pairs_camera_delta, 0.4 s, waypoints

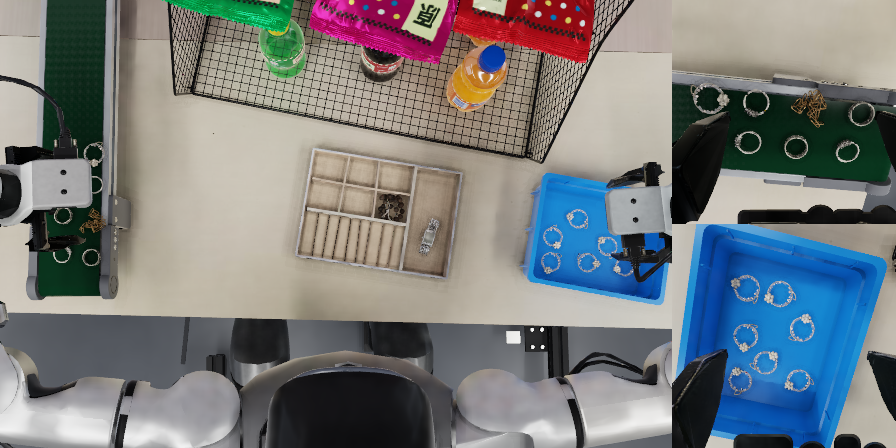R 351 -5 759, -29 10 95, -4 -100 9, 82. L -311 -24 722, 29 6 96, 13 99 -10, 82. Camera 866, 0 -9 -100

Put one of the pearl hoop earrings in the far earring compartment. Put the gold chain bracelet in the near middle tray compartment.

R: position x=+22 y=+6 z=+0 rotation rx=-0.5 ry=+1.8 rz=+2.0 | L: position x=-24 y=+3 z=-2 rotation rx=+0.0 ry=-2.2 rz=-2.8
